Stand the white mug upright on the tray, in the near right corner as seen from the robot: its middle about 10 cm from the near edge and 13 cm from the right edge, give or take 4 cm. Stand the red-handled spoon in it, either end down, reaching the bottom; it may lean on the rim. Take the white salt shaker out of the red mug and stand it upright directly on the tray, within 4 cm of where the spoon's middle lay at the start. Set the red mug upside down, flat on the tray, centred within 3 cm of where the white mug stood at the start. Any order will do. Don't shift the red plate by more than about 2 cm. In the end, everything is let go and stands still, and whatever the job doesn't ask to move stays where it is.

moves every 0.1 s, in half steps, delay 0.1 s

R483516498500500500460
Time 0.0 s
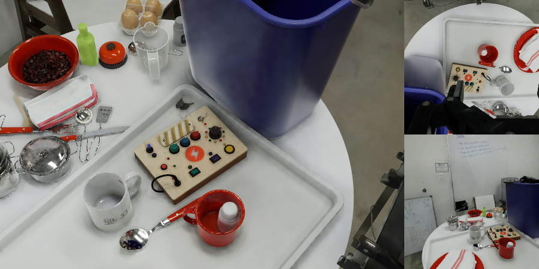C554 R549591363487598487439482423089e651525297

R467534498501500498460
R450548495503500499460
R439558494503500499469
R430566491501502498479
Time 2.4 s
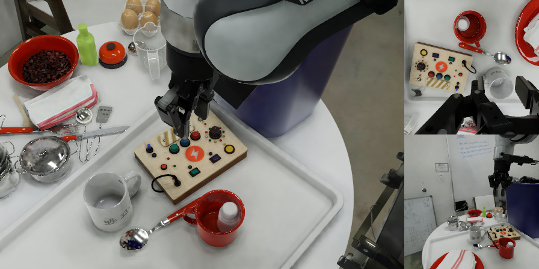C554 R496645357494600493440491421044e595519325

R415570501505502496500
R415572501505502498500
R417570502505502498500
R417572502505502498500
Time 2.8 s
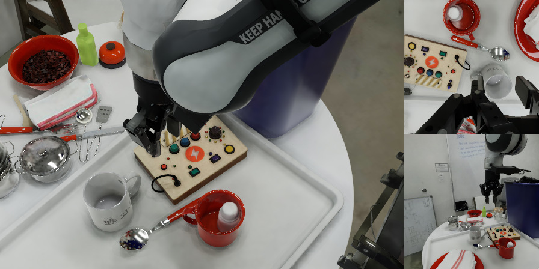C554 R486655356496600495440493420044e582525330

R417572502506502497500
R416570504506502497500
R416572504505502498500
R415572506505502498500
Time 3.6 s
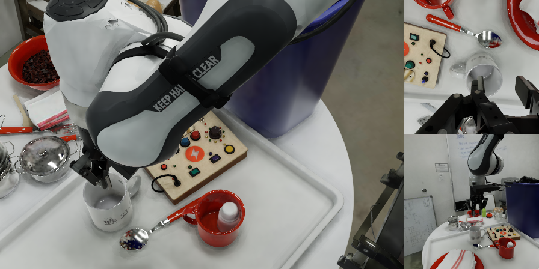C554 R465674354498600497440496420044e561542335

R443556508506502497500
R456552510506502497500
R466546511505502496500
R472544510505502496500
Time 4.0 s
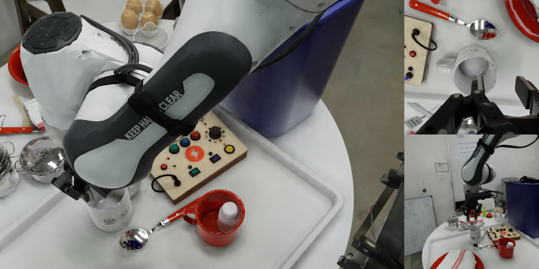C554 R458684353498600498440497420044e553551335

R476540510505502496500
R481536510505502496500
R486524508505502496500
R491520509505502496500
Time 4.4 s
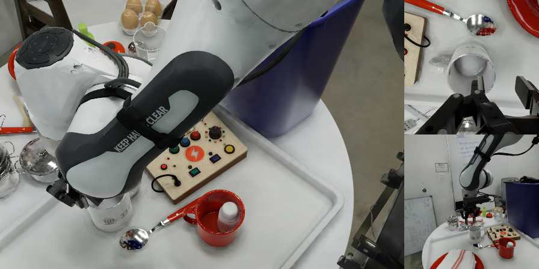C554 R455690354499600498440497420044e550556336

R495518509505502496500
R498518508505502496500
R501520507505502496500
R501522507504502497500
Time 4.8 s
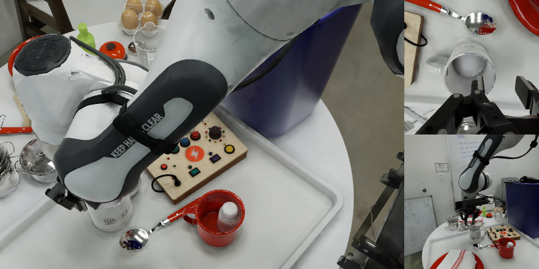C554 R454692354499600498440498420044e548559336

R498518508
R498512508
R495506509
R495504509
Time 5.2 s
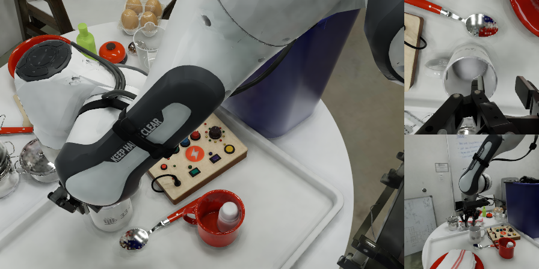C554 R454694354500600498440498420044e548560336

R495502509
R498502508
R498502508
R498502508
R498502508
R498502508
R498502508
R499504506
R498504504
hold
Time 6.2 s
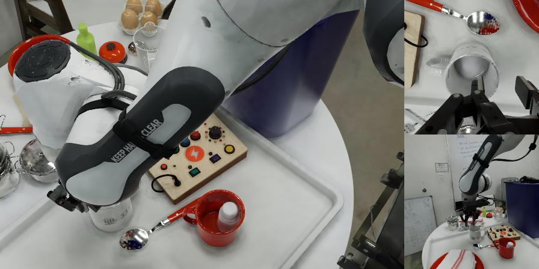C554 R454695354500600499440499420044e547560336

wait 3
R497510501
R496522500
R493536501
R490546501
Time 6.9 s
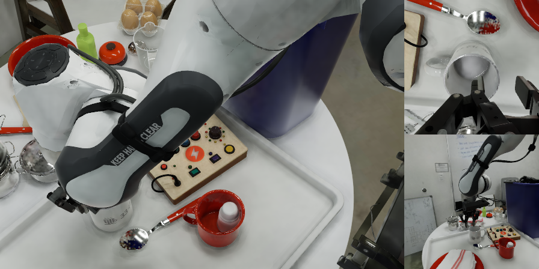C554 R454696355500600499439500420044e547562336

R489546503
R489538503
R489530503
R489522503
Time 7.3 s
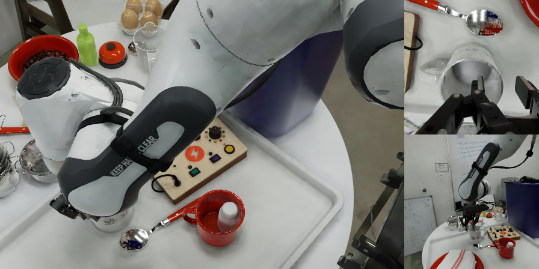C554 R453702355501600499439500420044e545566336

R490520501
R490516501
R493518501
R495520502
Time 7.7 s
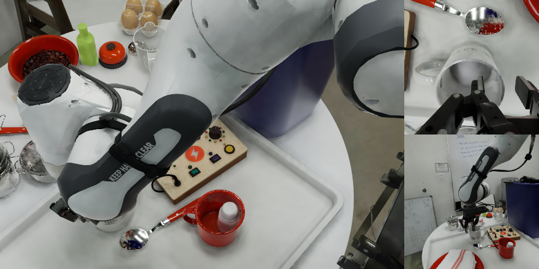C554 R452705355501600499439500420044e544569336

R495516502
R495512502502500501460
R495506502502500501460
R496502500501500503460
